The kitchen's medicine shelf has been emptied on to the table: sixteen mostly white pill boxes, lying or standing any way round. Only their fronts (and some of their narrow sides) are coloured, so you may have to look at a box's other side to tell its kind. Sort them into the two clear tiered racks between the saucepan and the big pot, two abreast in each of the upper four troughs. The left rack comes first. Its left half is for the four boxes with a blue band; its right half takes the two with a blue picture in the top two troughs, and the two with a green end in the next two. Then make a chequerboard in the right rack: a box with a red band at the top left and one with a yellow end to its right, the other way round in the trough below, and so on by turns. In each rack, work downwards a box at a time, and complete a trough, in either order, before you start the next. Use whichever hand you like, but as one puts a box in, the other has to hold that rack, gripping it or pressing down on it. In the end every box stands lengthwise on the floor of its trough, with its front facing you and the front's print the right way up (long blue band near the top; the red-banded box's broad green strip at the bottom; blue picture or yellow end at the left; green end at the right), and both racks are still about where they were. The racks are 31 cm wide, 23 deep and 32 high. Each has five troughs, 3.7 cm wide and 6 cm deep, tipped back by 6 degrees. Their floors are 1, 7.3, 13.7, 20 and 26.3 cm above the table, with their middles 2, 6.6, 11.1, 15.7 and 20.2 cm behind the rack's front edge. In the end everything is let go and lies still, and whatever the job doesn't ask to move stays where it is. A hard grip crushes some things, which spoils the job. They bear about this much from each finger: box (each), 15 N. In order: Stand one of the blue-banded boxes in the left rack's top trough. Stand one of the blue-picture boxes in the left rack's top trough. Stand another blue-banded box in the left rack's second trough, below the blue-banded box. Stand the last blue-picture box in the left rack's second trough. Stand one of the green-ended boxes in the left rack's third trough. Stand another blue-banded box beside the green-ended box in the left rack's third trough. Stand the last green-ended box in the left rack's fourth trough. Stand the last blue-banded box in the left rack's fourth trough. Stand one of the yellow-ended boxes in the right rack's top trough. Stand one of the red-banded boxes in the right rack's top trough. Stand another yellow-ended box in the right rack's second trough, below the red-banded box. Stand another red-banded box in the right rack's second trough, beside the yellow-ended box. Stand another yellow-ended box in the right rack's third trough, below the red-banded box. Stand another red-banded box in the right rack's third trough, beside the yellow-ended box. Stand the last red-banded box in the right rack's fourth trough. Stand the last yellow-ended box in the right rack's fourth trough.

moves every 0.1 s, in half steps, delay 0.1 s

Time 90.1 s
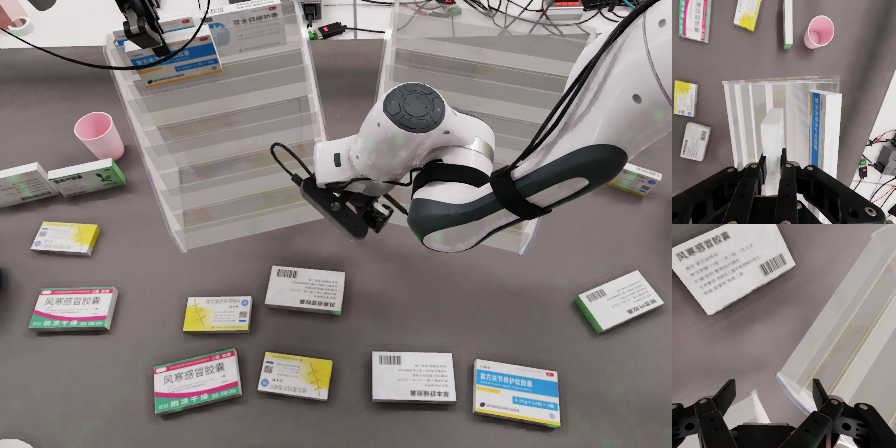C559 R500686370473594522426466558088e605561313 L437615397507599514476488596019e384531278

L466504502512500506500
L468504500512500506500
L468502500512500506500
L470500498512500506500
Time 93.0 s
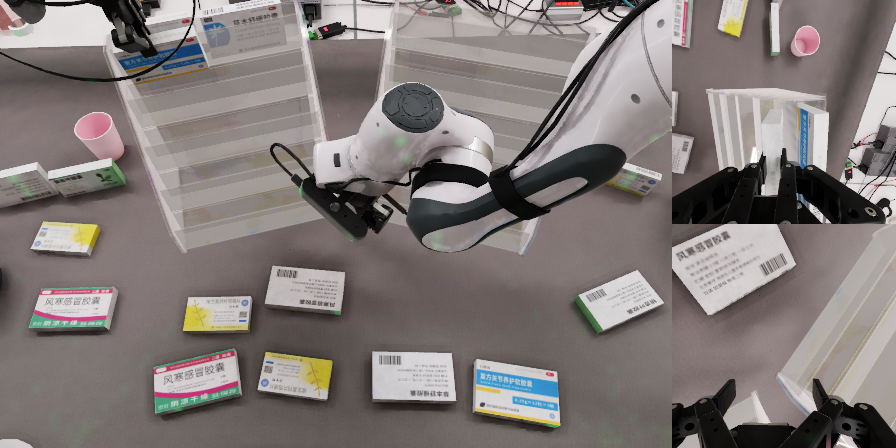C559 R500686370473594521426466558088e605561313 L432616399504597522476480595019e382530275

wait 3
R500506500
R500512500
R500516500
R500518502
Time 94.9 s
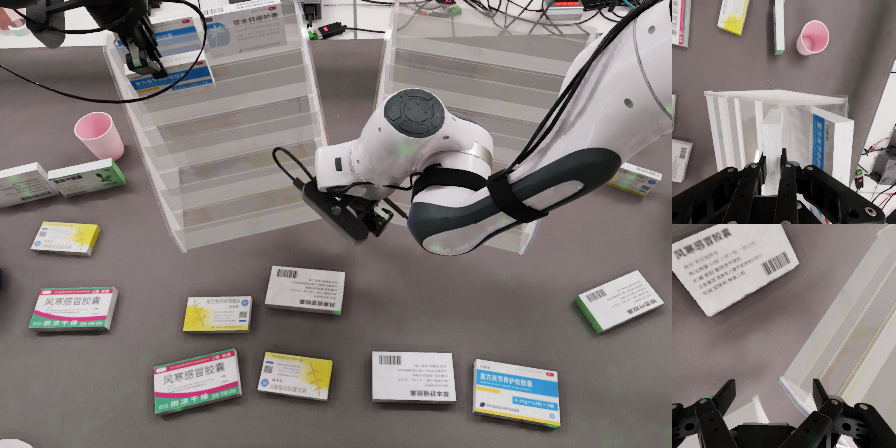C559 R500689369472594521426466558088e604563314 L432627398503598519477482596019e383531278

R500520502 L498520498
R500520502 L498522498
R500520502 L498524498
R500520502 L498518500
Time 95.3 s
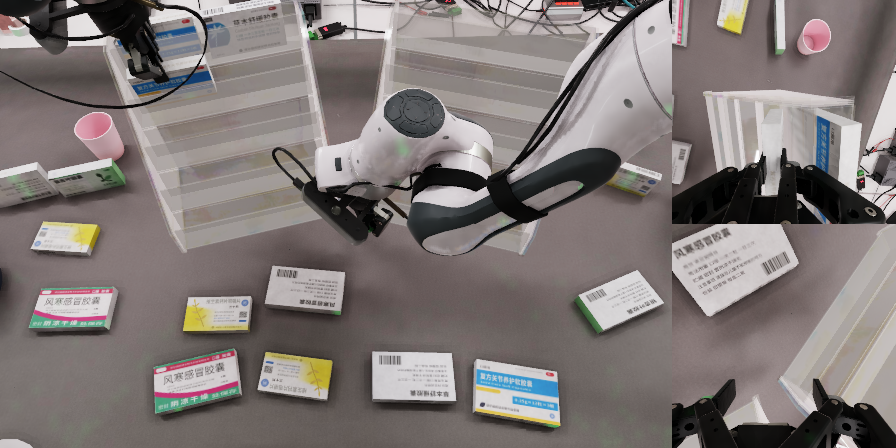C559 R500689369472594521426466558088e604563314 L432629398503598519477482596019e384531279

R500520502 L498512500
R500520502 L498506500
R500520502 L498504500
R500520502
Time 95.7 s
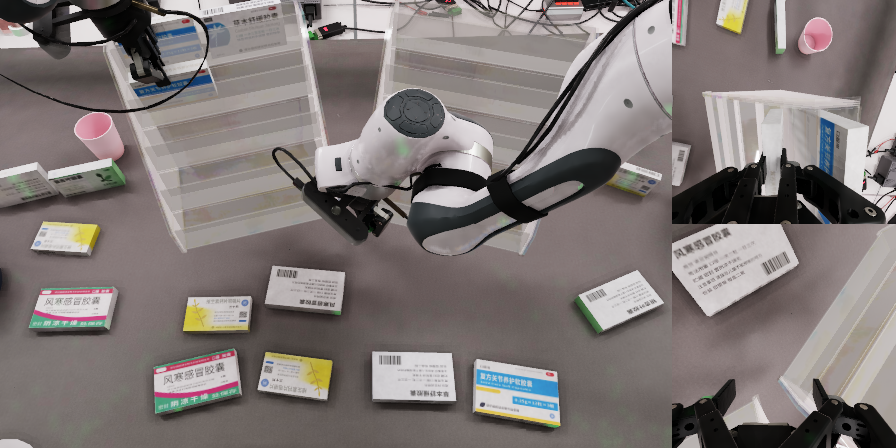C559 R500689369472594521426466558088e604563314 L432630398503598520477482596019e384532279

R500520502 L498504498
R500520502 L498502496
R500520502 L498498496
R500520502 L498496496
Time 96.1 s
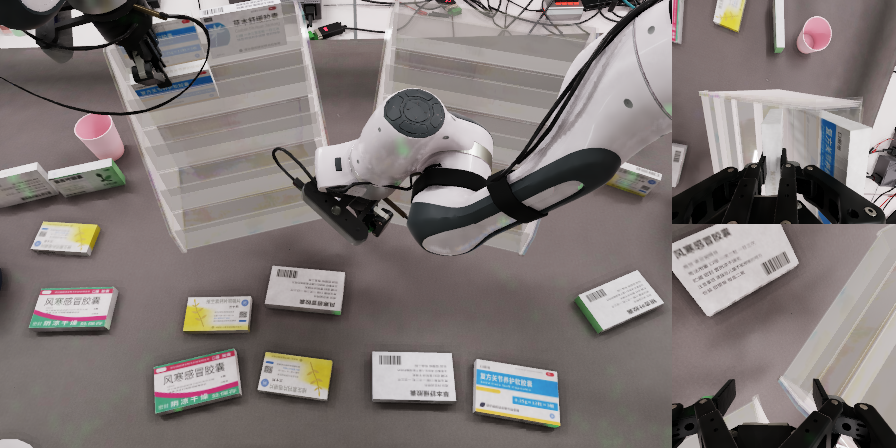C559 R500689369472594521426466558088e604563314 L432632398503598521477480595019e384532279

R500520502 L498494498
R500520502 L498494498
R500520502 L498494498
R500520502 L498496496
R500520502 L498498496
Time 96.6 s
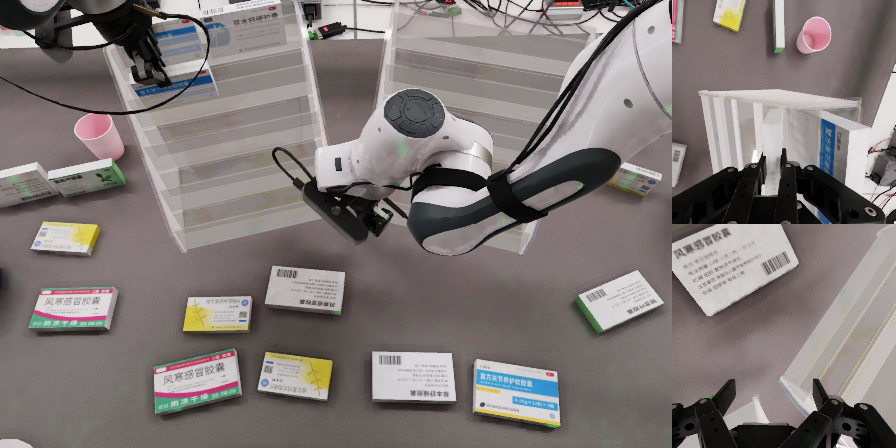C559 R500689369472594521426466558088e604563314 L432631398503598521476480595019e384531279

R500520502
R500520502
R500520502
R500520502
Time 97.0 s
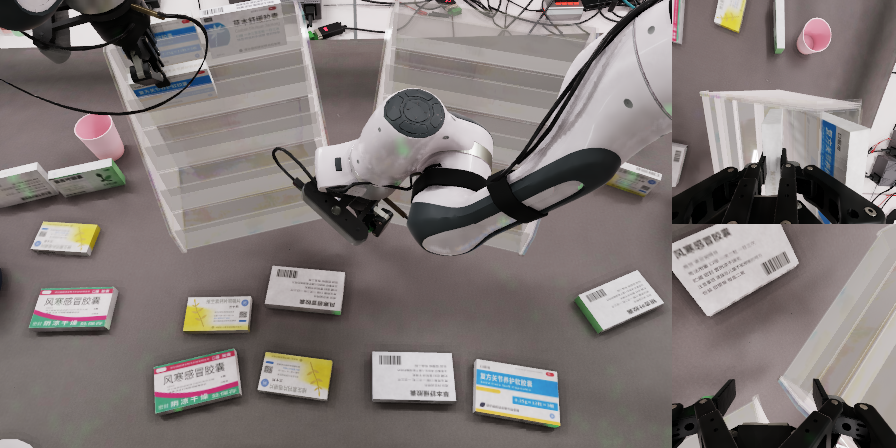C559 R500689369472594521426466558088e604563314 L432631398503598521476480595019e383531278

R500520502
R500520502 L500500502500500502507
R500520502 L500500502500500502507
R500520502 L502500500500500500506
R500520502
R500520502
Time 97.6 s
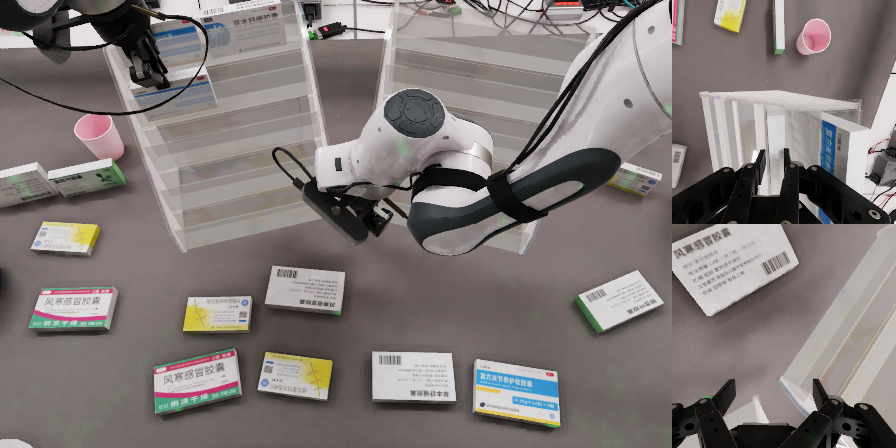C559 R500689369472594521426466558088e604563314 L432631398503598521477480595025e383531278

R500520502
R500520502
R500520502
R500520502
R500520502
R500520502
R500520502
R500520502 L504472492496508502500
R500520502 L506444482496514502500
R500520502 L506442482494516502500
R500520502 L512452474492528504500
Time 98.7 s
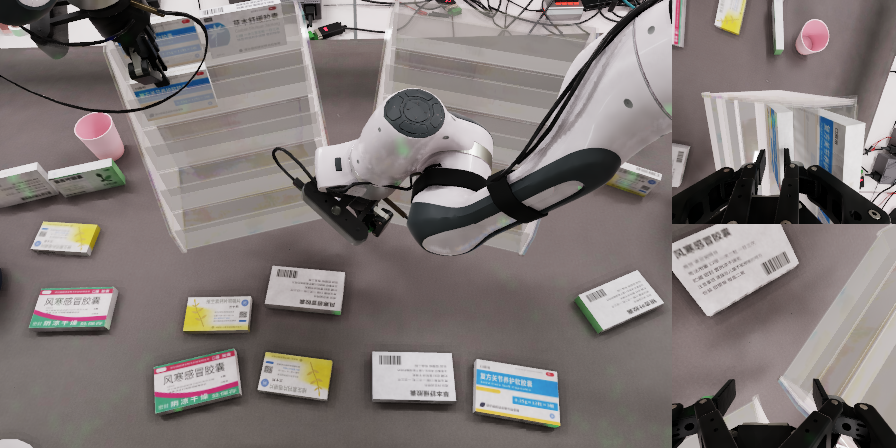C559 R500689369472594521426466558088e604563314 L432626397502598521480480596025e383531277

R500520502 L520470468488540506500
R500520502 L530490466486548506500
R500520502 L540500466484552504500
R500520502 L544506466482554502500
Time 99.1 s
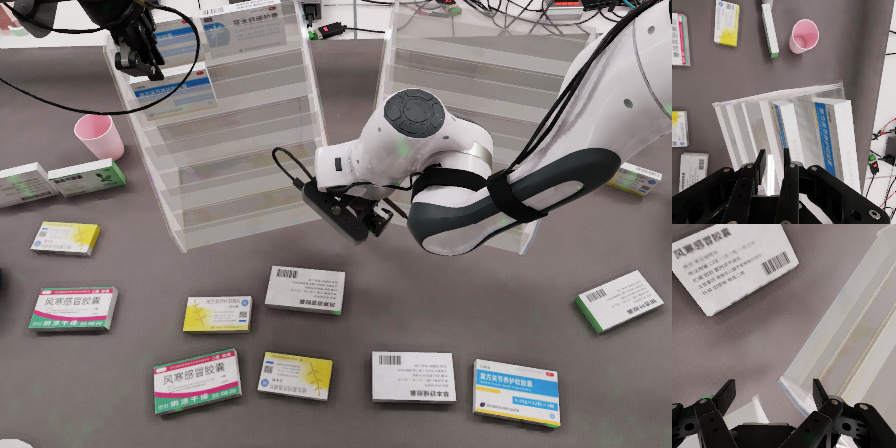C559 R500689369472594521426466558088e604563314 L435623392502599517500483599025e383530275

R500520502 L544508468482556502500
R504492492500504500500 L544510472482552502500
R510464482496508500500 L544512476484550500500
R512452478496510502500 L540512484486540500500
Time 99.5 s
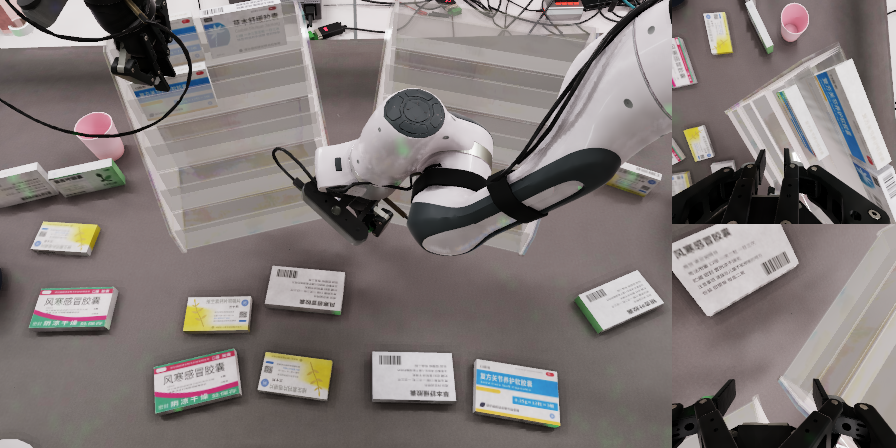C559 R500688369472594520426466558088e604562314 L439623386503599510526490596025e383530275

R526450454490522502500 L542516484484542498500
R544454432486530502500 L544516482482548498500
R558462412482536502500 L548518478482552498500
R564468402482540502500 L550518478482554498500
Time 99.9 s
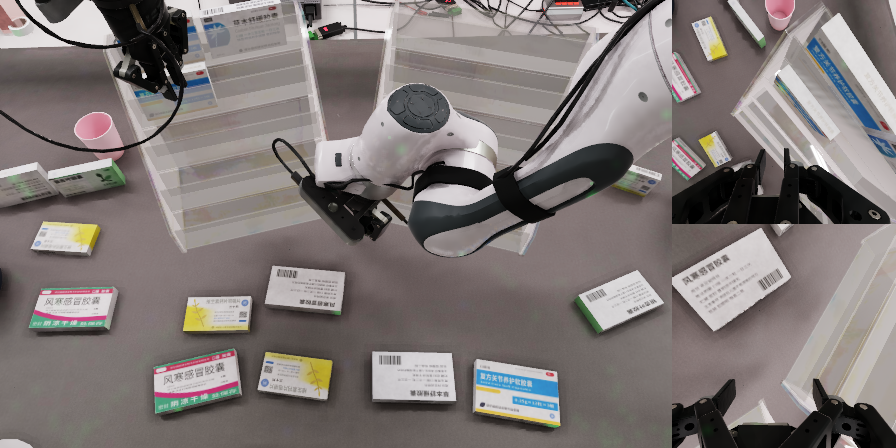C559 R500685364471594518432467566088e606559312 L442624383503600505544494590025e385531276

R566472400482540502500 L550518476482556496500
R566474402482542504500 L550518476482556494500
R566478404482542504500 L550518476482556492500
R566480406482542504500 L550518476482556492500
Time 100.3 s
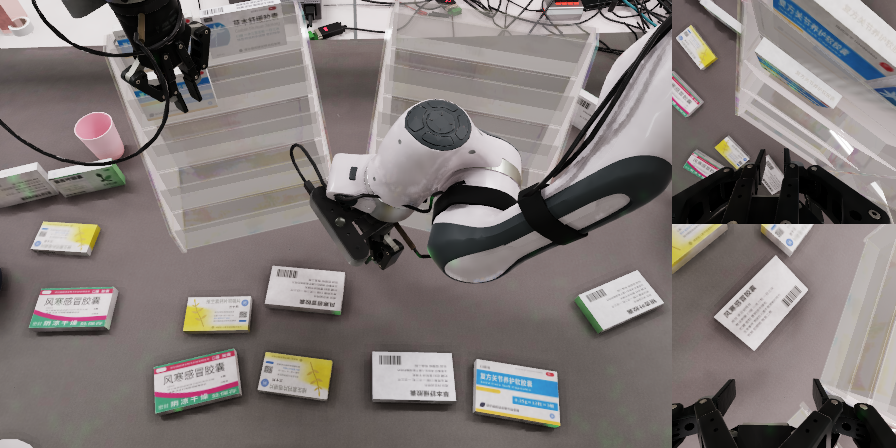C559 R507683349473596512449475582088e609551305 L448627378503600497569500573025e387532279

R566482406482542504500 L550518476482556492500
R564482408484542504500 L550518476482554492500
R564482408484542502500 L550518476482554490500
R564482410484542502500 L550518476482554488500
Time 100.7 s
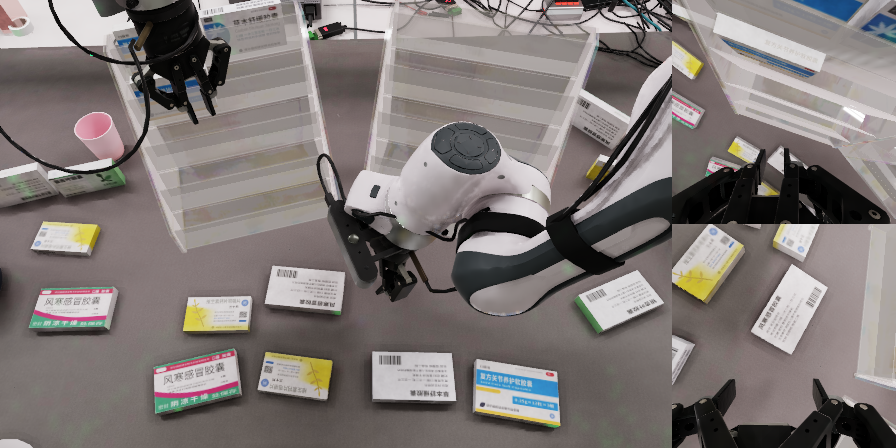C559 R513684335473596507466484593088e612546300 L453629374504599489586502552025e389533282

R564482412484542502500 L550520476482556486500
R564484414486542500500 L550520476482554486500
R566488416486544500500 L550518476482554486500
R566490416486544500500 L550518476482554484500
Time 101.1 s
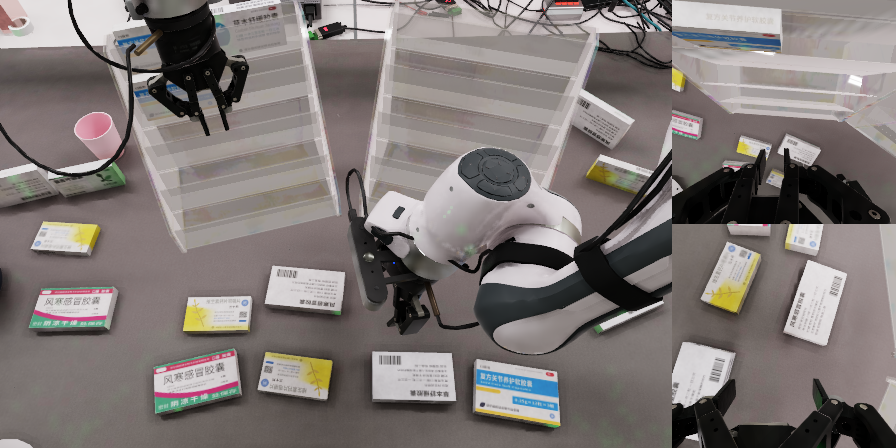C559 R519684321474596501484494599088e614541294 L458631369504598482596501527025e391535284

R566492418490538498500 L550518476482554484500
R566494420494532498500 L550518476482554482500
R566498422500522498500 L548518476482554482500
R564502424504516498500 L548518476482554480500
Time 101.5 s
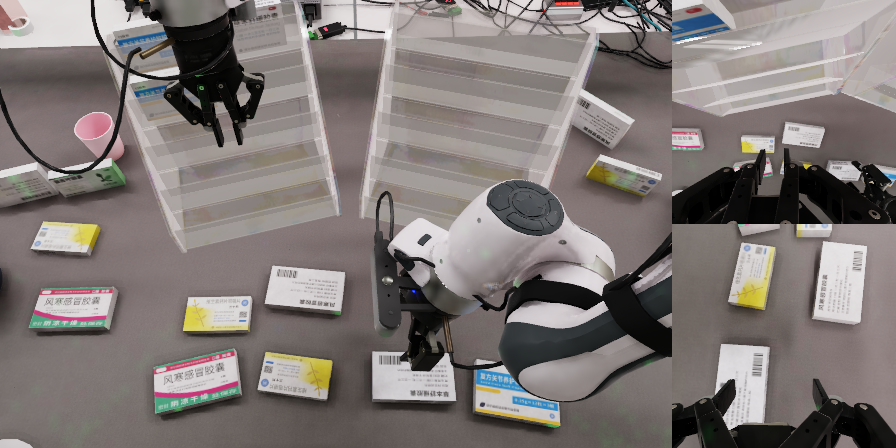C559 R525684308474596497498502600088e615538288 L463634365504597475600496500025e393536287

R562516432506510498500 L548518476482552478500
R558526438506508498500 L548518476482552478500
R542518460506508500500 L546518476482552476500
R528506480506506500500 L546516476480552476500
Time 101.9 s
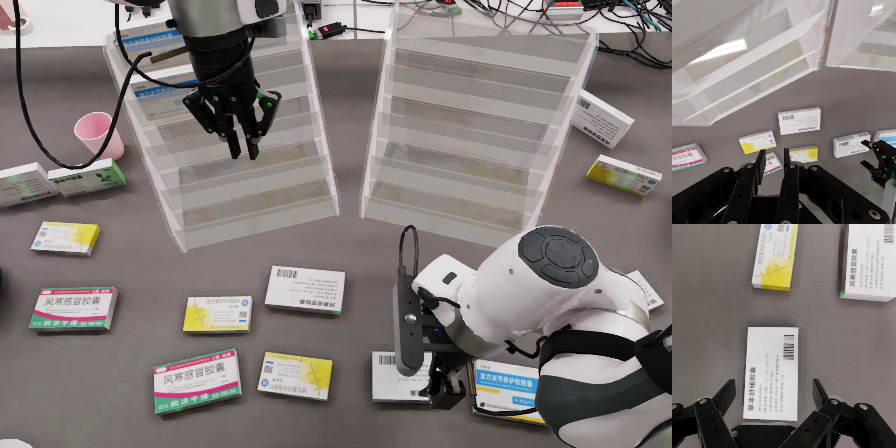C559 R532689297475597498501503600088e614537284 L469636360505595469596487475025e395538291

R516494498508504500500 L546516478480550474500
R514488508508504500500 L546516478480550474500
R512486510508504502500 L546516478482550472500
R510484508506504502500 L548516478482550472500
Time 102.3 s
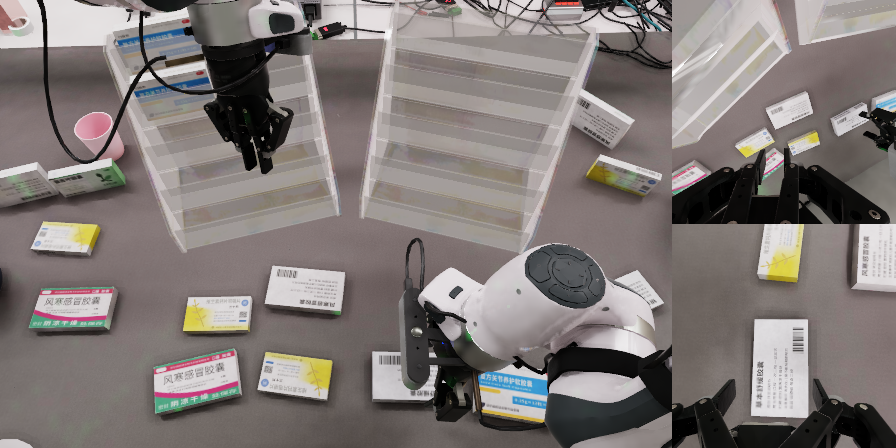C559 R533690296475597498502502600088e613537282 L473639356505592461585476453025e397541294

R512486504506502500500 L548516476482548470500
R512490502 L546516476480548470500
R510494500 L546516476480548468500
R504498500 L546516476480548468500
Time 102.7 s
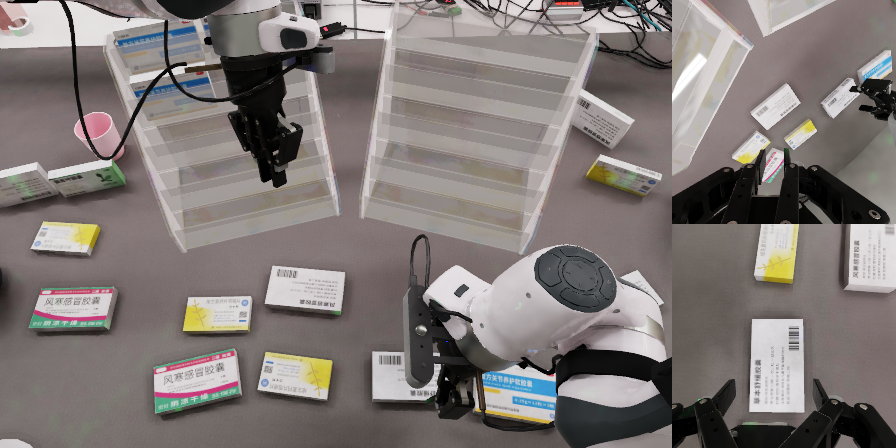C559 R534688297474597501503500600088e614536280 L478641352505590456570465437025e399543297

L546516476480546466500
R498504498 L546514476480546466500
R496504498 L546514476482546466500
R496504498 L546514476482546464500
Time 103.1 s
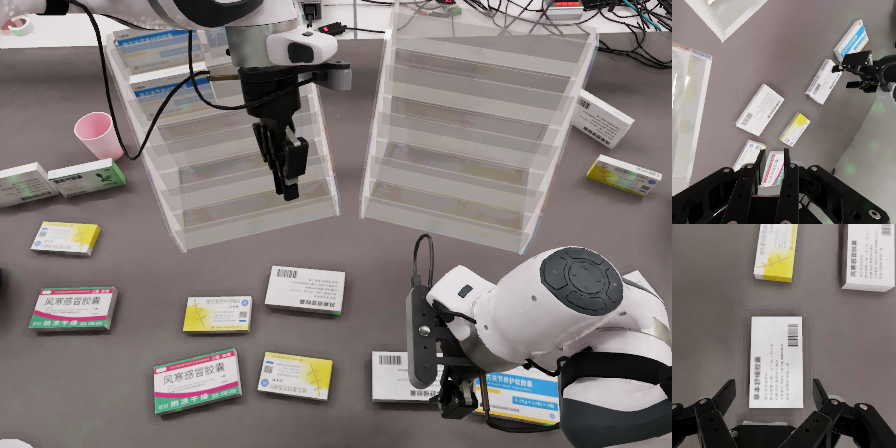C559 R534688297475597502503499600088e614535279 L483643348506586449544452424025e401547301

R496504498 L546512476482542464500
R496504498 L542510478482536468500
R496504498 L536508484482530472500
R496504498 L528506490486522478500
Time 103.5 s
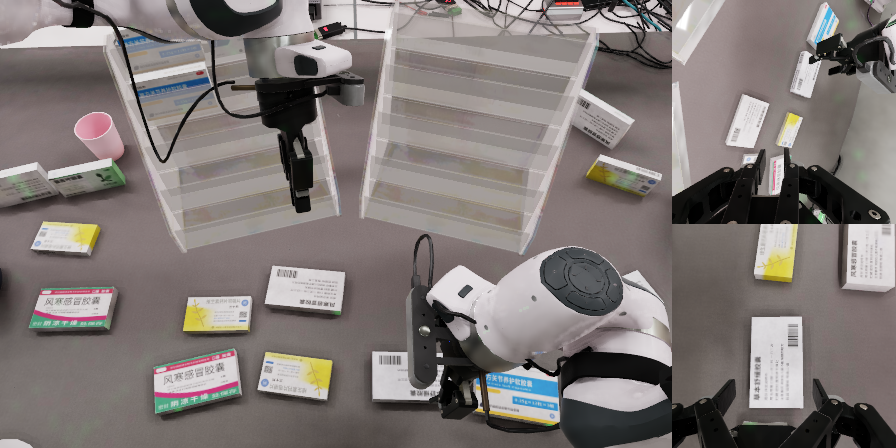C559 R534688297475597502503499600088e614535279 L488645344506582444522444420025e402550304

R496504498 L524504492486518480500
R496504498 L524504492486518480500
R496504500 L524502488486518480500
R496504500 L526504488486520478500
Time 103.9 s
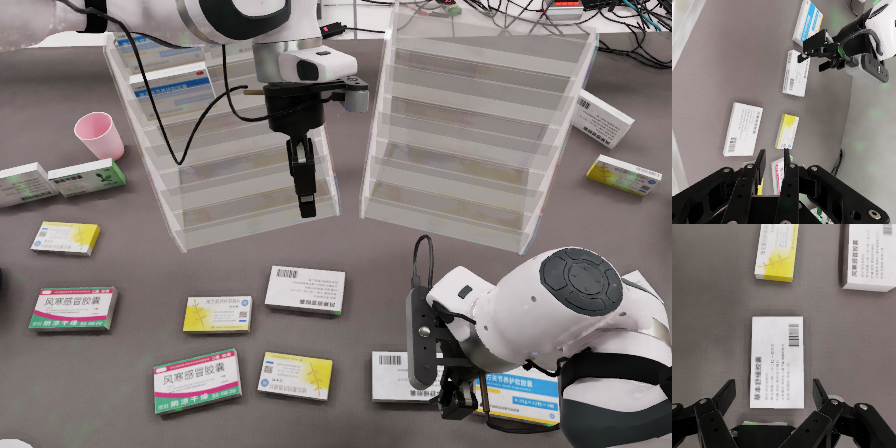C559 R534688296475597502502499600088e614535279 L490646343506581441511441420025e403552306

R496502502 L526504488486518480500
R496502502 L522502492488512484500
L518500496488506488500
L514498498490504490500
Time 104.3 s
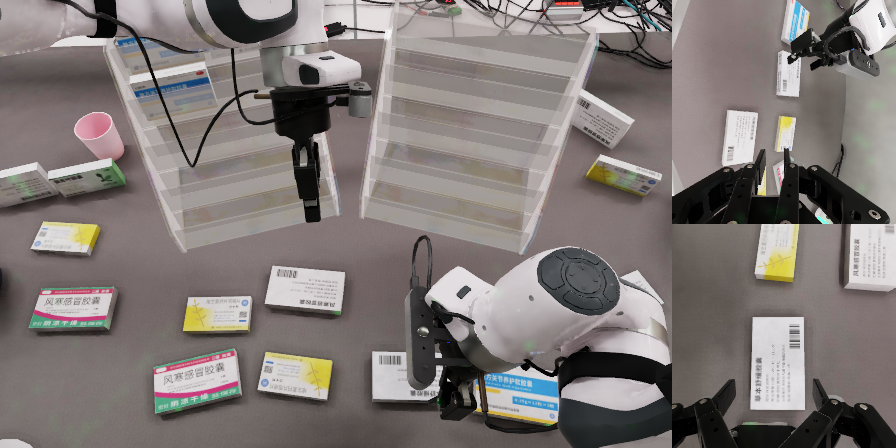C559 R534688296475597501503500600088e614535279 L492647342506579439504439421025e404553308

L512498498490504490500
L510498498490502492500
L510498498490502492500
L508500500492502494500
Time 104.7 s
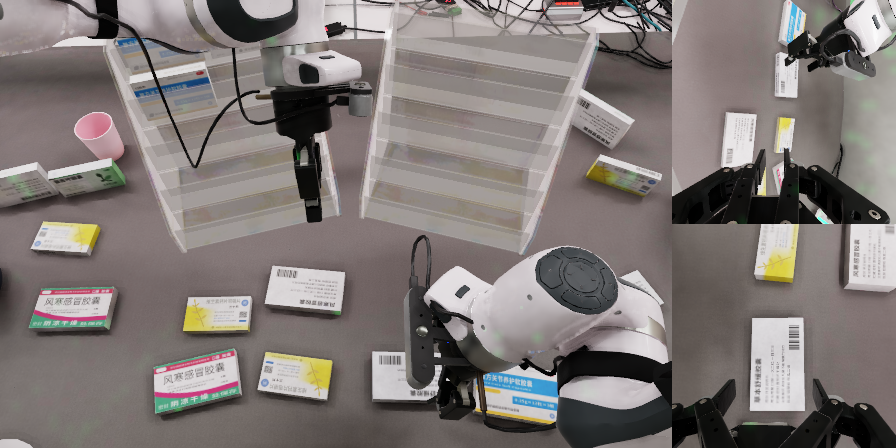C559 R534689296475597501503500600088e614536280 L492647341507578438502438422025e404554308

L508502500494502496500
L506502500
L504500500
hold
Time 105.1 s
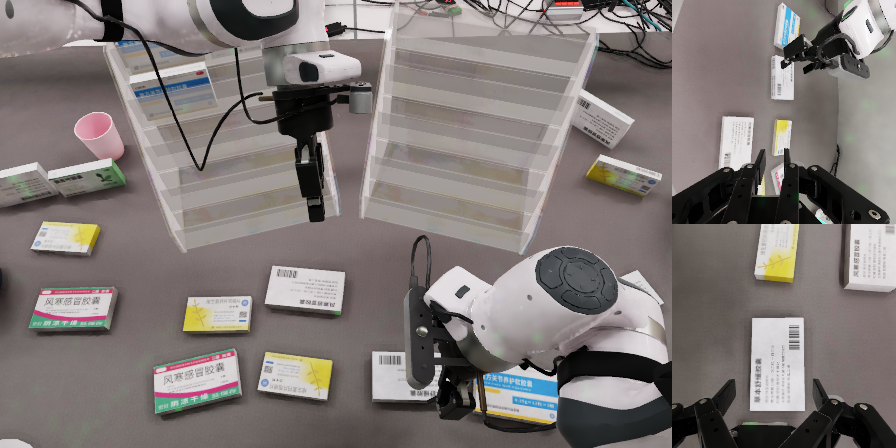C559 R534689296475597501503500600088e614536280 L493647342508576435500435424025e404556310

hold
hold
hold
hold
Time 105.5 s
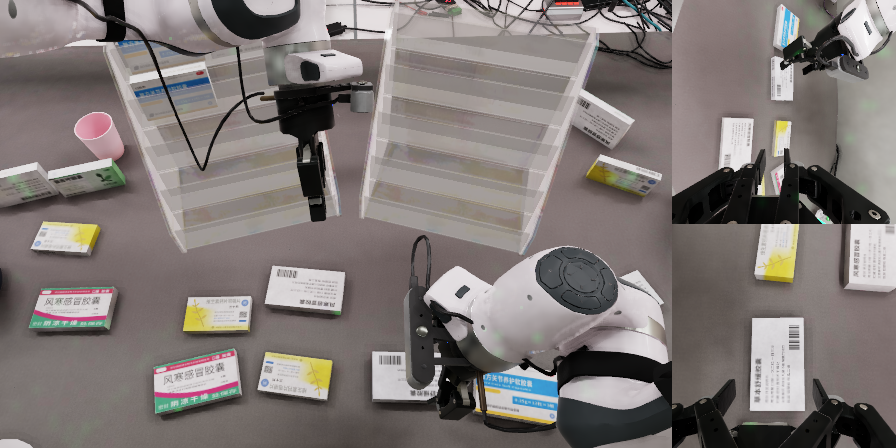C559 R534689296475597501503500600088e614536280 L493646342508576436500435424025e404556310

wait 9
L496500498
L496502498
L496502498
L498504498
hold
hold
hold
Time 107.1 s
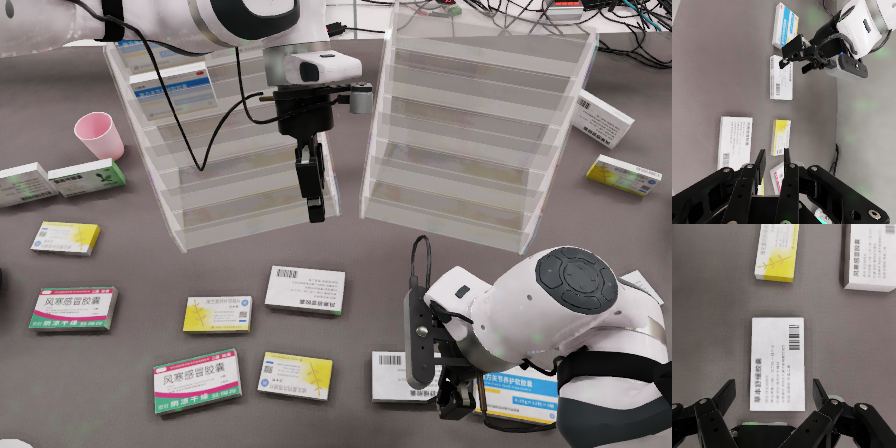C559 R534689296475597501502500600088e613536280 L493647341508576435500435424025e404555310

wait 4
R496512502
R490524504
R486534502
R478538496
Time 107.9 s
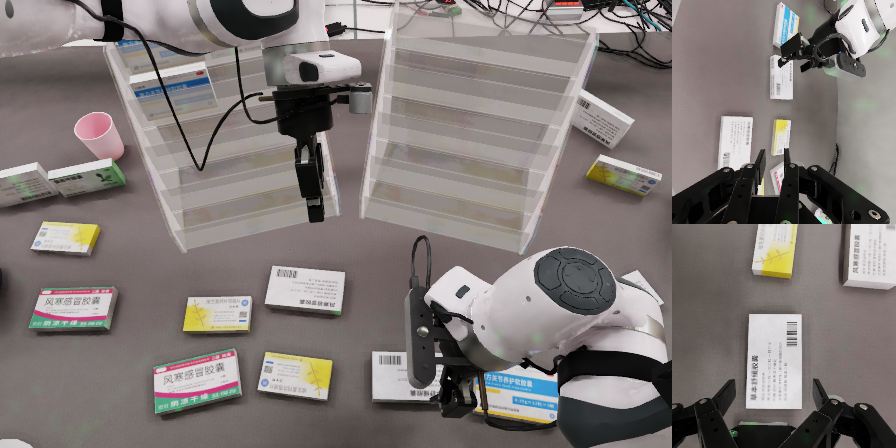C559 R535690298476597503501498600088e612536279 L493647341508576436500435424025e404555310

R476540494496502506500
R478534494494502506500
R480532496494504504500
R482530498496504504500
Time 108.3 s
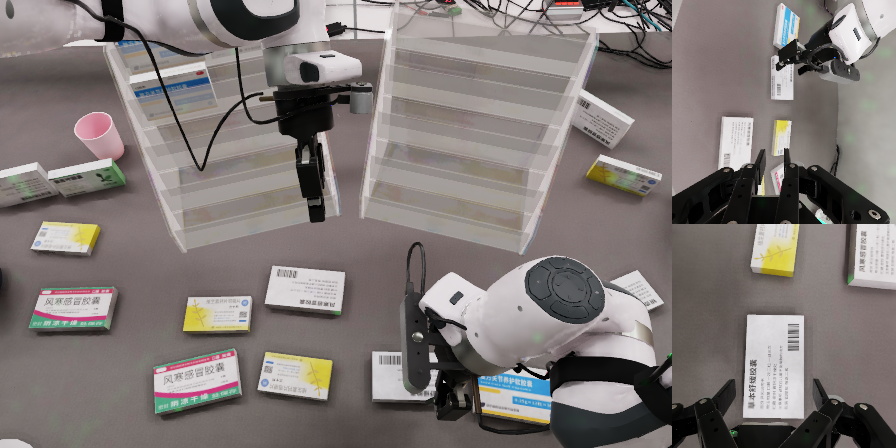C559 R533694297476597502501498600088e607538280 L493647341508576436500436424025e404555310

R482530500496504504500
R482530496
R482530494
R484524496
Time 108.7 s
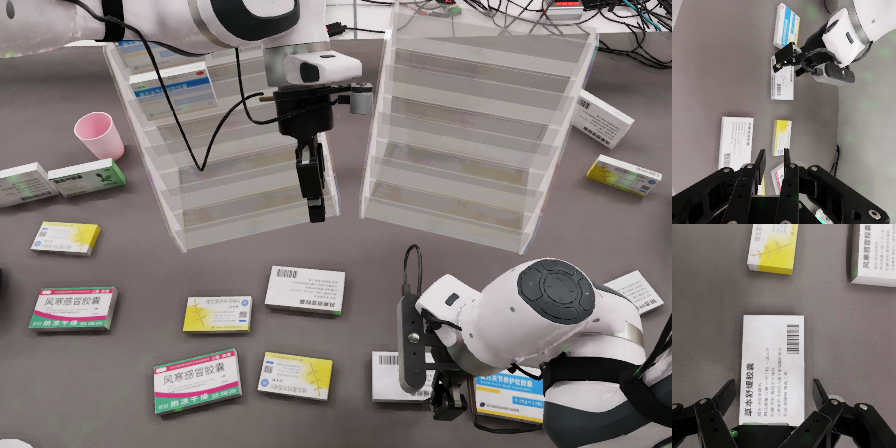C559 R533696297476597502501498600088e605540281 L493647342508576436500436424025e404555310

R486520496
R488516498
R488512498
R488512498
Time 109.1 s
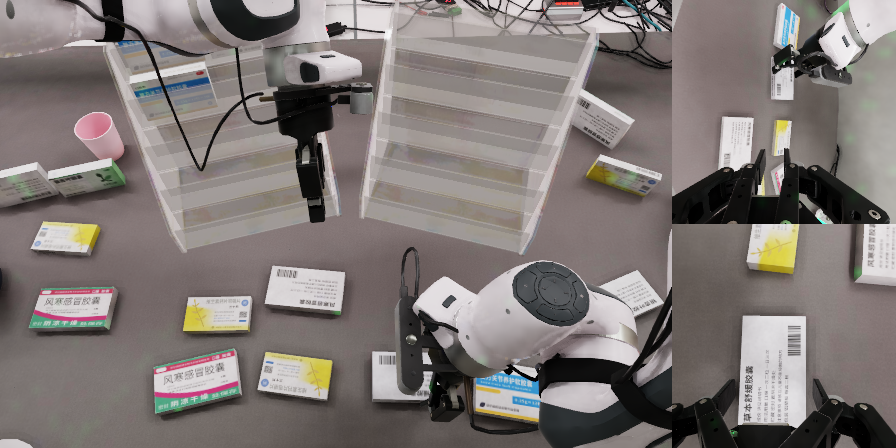C559 R532697297476597502501499600088e603541282 L493647342508576436500436424025e404555310

R490512498
R492512498
R494510498
R496506500
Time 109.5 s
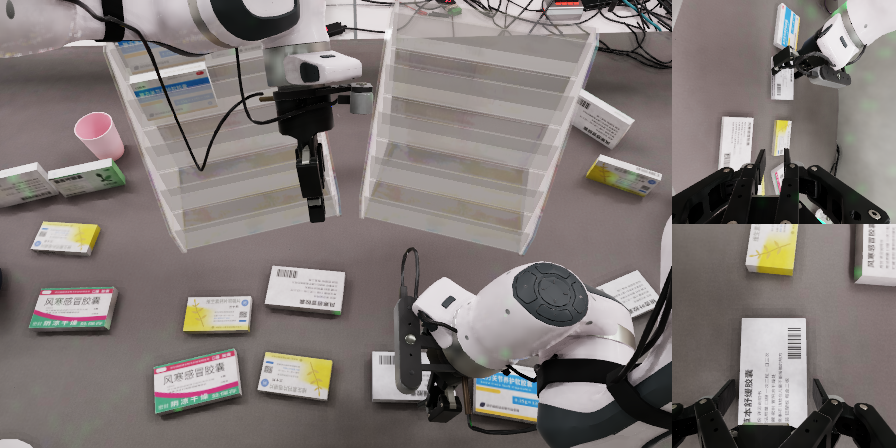C559 R531699297474597501503500600088e602542283 L493647342508576436500436424025e404555310

hold
hold
R502496500
R502496500
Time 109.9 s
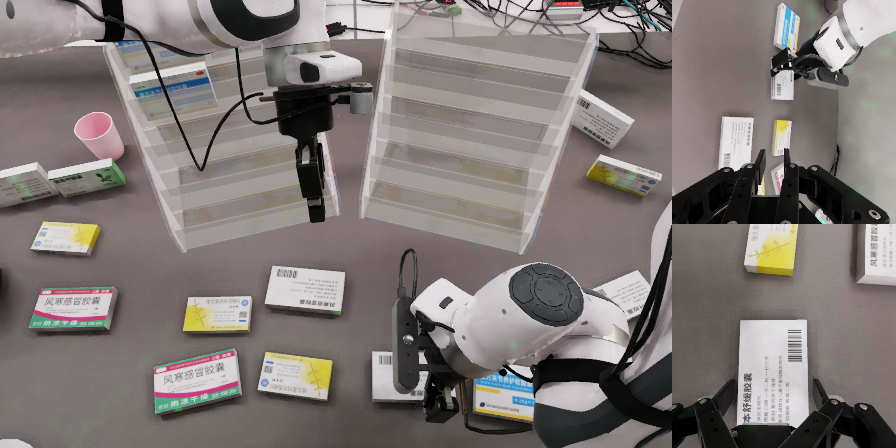C559 R530699297474597501503500600088e601542284 L493647342508576436500436424025e404555310

R502496500
R502496500
R502496500
R502496500
R502496500
R502496500
R502496500
R502496500
R502496500
R502496500
R504496500
R504498498
R506500498
R506500496
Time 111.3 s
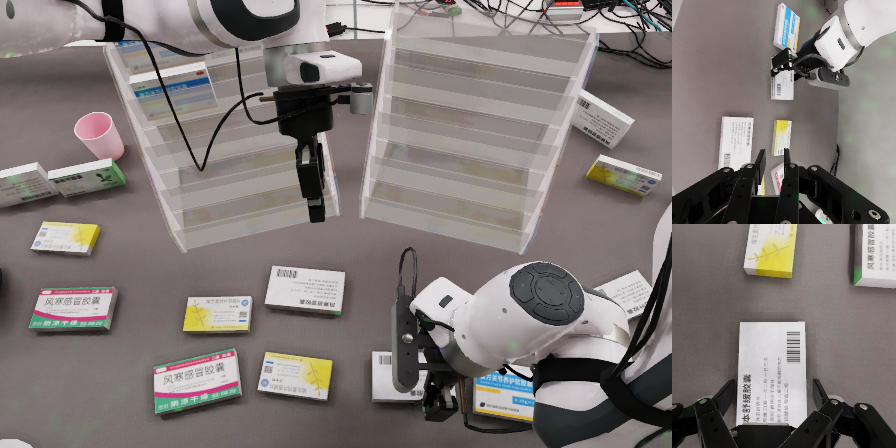C559 R530699297474596501503500600088e602542284 L493647342508576436500436424025e404555310

R506500496500500500481 L500500500500500500525
R504500498500500500481 L500500500500500500525
R502500498500500500481 L500500500500500500523
R500500500500500500495 L500500500500500500509
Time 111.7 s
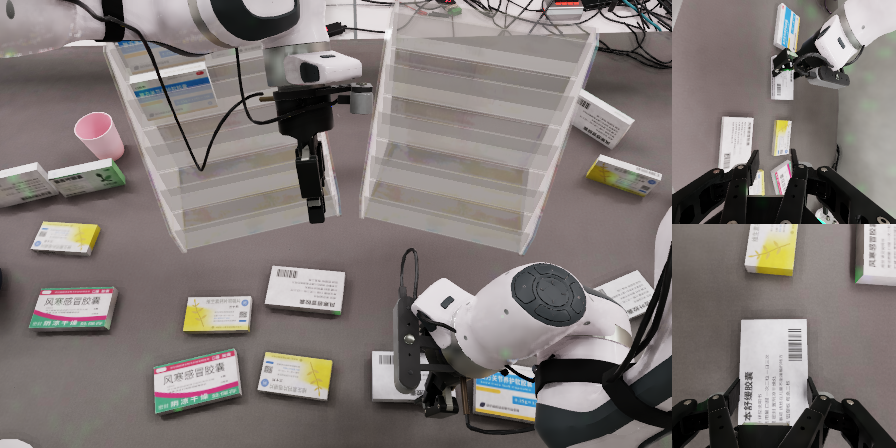C559 R531699297474597501503500600074e602542284 L493647342508576436500436424051e404555310

R500500500500500500495
R498500500500500500495
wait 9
R498478502
R498456502
R492432512
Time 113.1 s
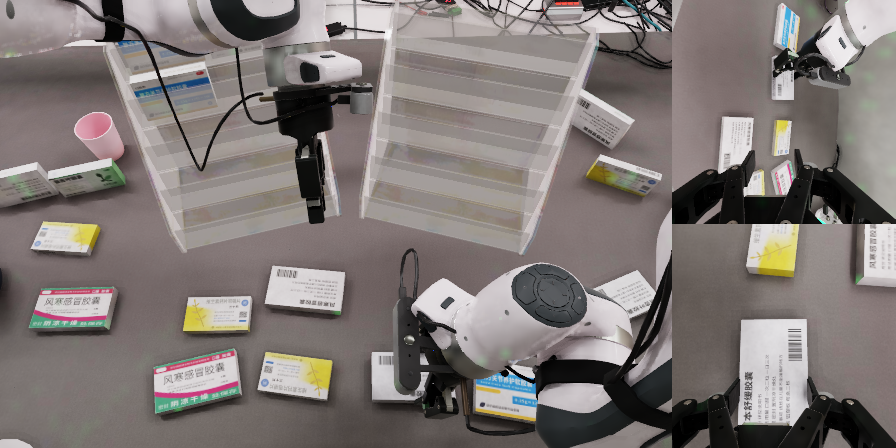C559 R530697296473596500503500600074e604541283 L493647342508576436500436424050e404555310

R490416526
R492422534
R482430548506500498490
R466438554510498498490
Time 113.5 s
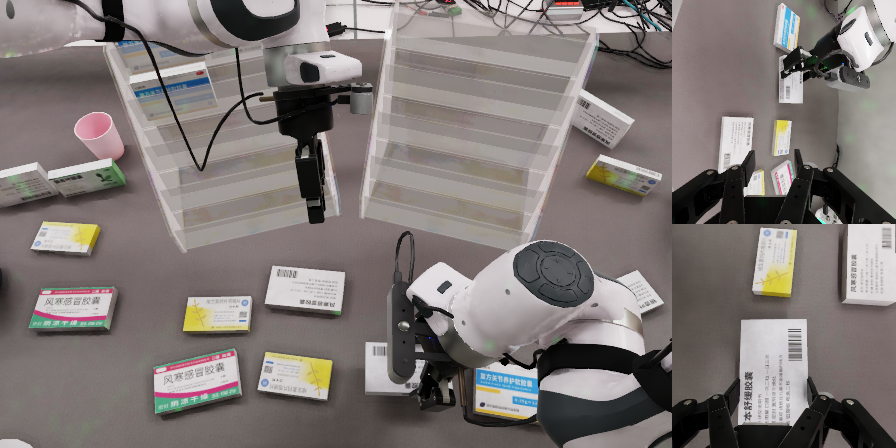C559 R528687298474596501504500600074e612537281 L493647342508576436500436424050e404555310

R454442552510496500490
R442446554522496502490
R440450554530496502490
R454466544528498502490
